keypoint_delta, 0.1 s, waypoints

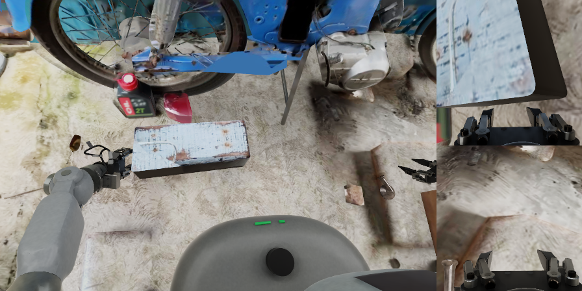R 789 872 260, -27 78 57, 90 -1 43, 66. L -222 902 270, 28 80 53, -2 56 -83, 47. Camera 934, 8 94 33, 100 -9 0

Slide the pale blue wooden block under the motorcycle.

R498501499502501501494501498 L511495503500496503500501496
